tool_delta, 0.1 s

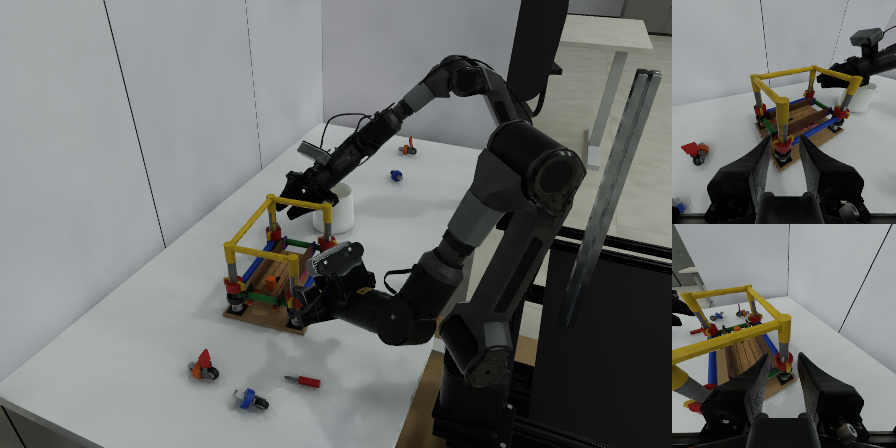R -99 534 878, -70 33 -64, -67 0 74, 36. L -42 534 633, -62 33 71, 75 -1 66, 35. Camera 643, 0 55 84, 100 0 0

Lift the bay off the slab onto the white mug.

R500500517499499501499 L501497517502500502499
